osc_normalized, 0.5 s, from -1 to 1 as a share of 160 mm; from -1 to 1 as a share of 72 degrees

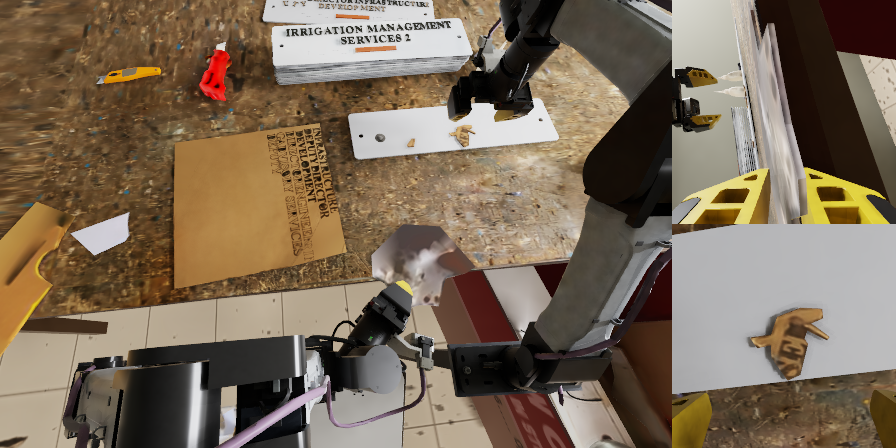R 469 -317 83, 12 0 -99, -3 -100 0, 82. L 138 -135 9, 73 -64 -26, -18 18 -97, 14. Camera 52 3 564, 37 -4 -93, -5 -100 2

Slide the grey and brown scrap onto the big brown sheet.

[0.000, 0.000, 0.000, 0.000, 0.000, 0.000, -0.72, -0.001, 0.000, 0.091, 0.004, -0.002, 0.001, 1.00]
